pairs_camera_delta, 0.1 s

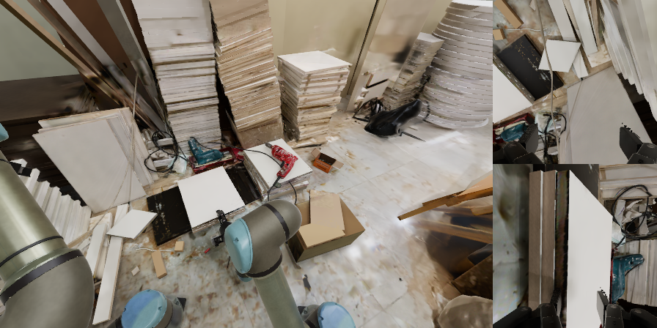R -142 270 986, -42 -31 85, -17 -90 -41, 44. L -685 24 557, 3 30 95, -100 -5 5, 88. Camera 987, 2 -70 -71

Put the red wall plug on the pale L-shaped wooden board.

R: position x=-1 y=+9 z=-27 rotation rx=-2.8 ry=+0.6 rz=-1.7 grip=+1
